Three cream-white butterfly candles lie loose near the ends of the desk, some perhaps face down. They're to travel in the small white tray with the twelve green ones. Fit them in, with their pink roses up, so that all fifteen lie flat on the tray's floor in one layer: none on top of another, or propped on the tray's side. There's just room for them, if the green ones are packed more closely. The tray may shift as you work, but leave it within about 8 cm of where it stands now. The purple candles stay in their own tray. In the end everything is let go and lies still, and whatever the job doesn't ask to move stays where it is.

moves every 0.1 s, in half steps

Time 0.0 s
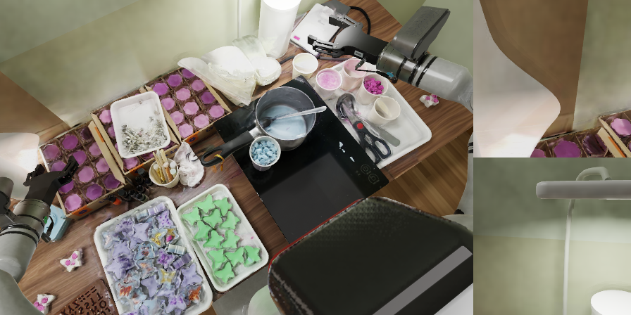C571 R545626367431527567569498572066e600617260 L396658300479558578596499527066e459615206

R519510495495502497486 L520494493497500498460
R537520492489502496486 L539490488491498495460
R574534485483506490491 L576486484483498493460
R597544480477508489500e571468486 L602482480477498491465e530512485
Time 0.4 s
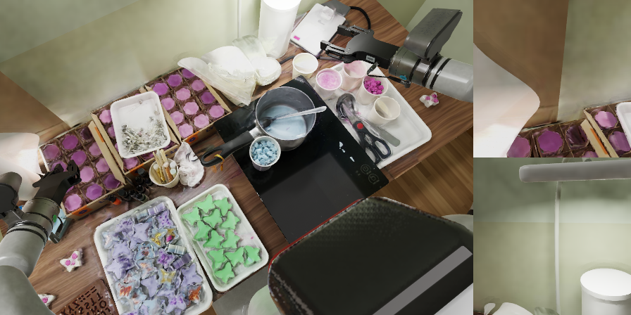C571 R554631364434536565571503570053e606615259 L407655298480565573595496529015e463617206

R616550475474510485500e581460484 L622480481476498490477e524508491
R627552472471512483500 L622482473473496491493
R630550471471514483500 L627490472472496488500
R630548471471514483500 L633496478472496488500e516500532
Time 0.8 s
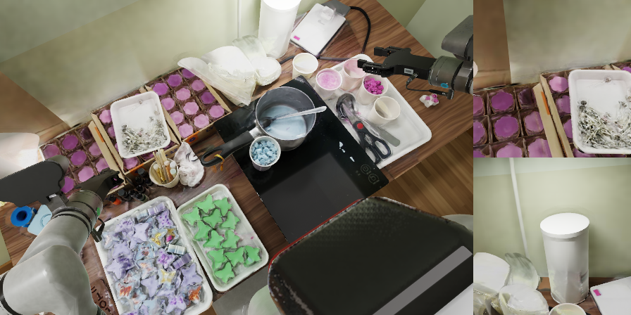C571 R579642359444556561578509562053e619607257 L433652293484579559594494534000e469618208

R628548470471514483500 L633506473472496488500e513500529
R628548470472514481500 L627512468473498491500
R628550470473516482500 L623522463474496489500
R628552470473516482500 L624528461474496489500e491492523
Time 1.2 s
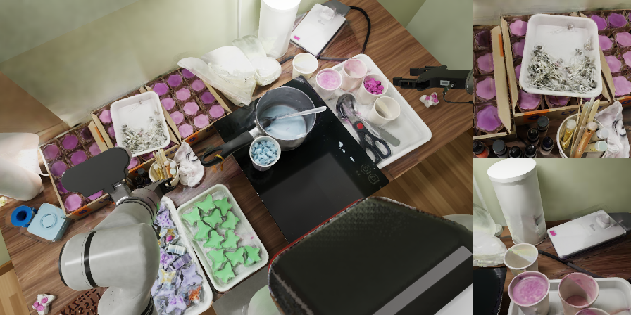C571 R605652353458573553585511552053e628600258 L460656286489590541592493539000e471617214

R625558471474518480500 L617536454473496491500e485490521
R622560473474518480500 L611540451473496494500
R616568472476518481500 L609548448473496494500
R612572475477518480500 L610552446473498491500
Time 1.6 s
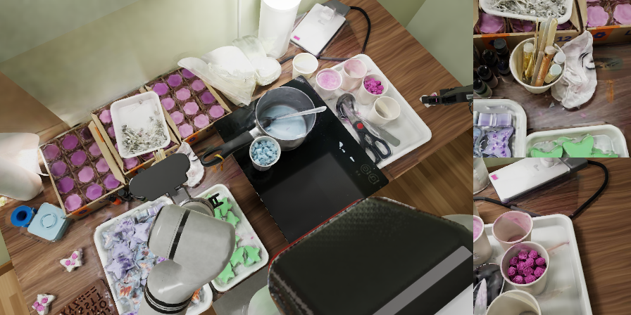C571 R629666347475587543592507538053e632595261 L483665275494597522589495545000e470615219

R598572478481518482500 L604558445473498491500e489484535
R588568484482518483500 L601560445473496491500e488480541
R562552489486512488500 L581560452476498493500
R541536494492508491500 L565560459480498495500
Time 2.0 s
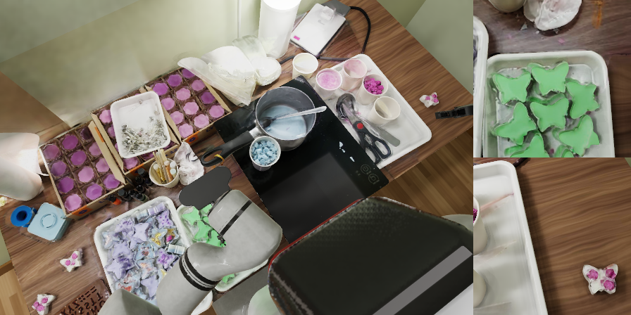C571 R645678343489593535596501527053e632594266 L502678264499600504587499549000e468613225

R519516499499504495500 L539550476488498497500e490488522
R505506499 L516540493e482488515
L496522502
L497508501
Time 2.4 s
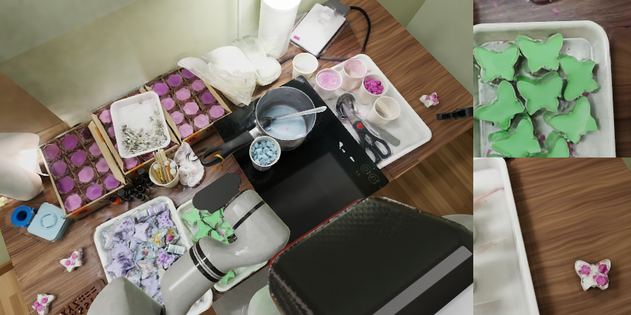C571 R646680343491593535596500526053e631595266 L505684262500600500587500550000e467611228

hold
hold
hold
L499506497
L499512495
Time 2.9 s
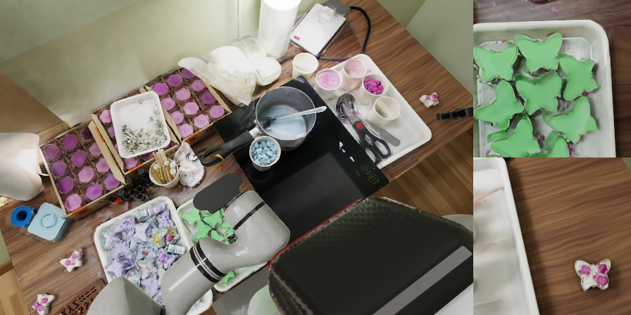C571 R646680343491593535596500526053e631595266 L505685262500600500587500549000e466611228

L499514495e479488509
L497514494e475482515
L495512497
L496512500
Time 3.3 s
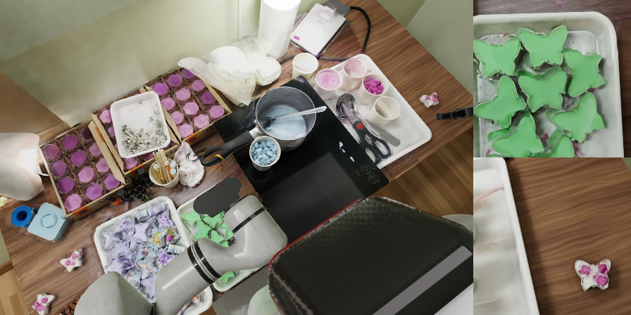C571 R646680343491593535596500526053e631595266 L505688261500600500587500550000e463609229

L500514500
L500514500e484484516
L500514500e481480521
L495514504
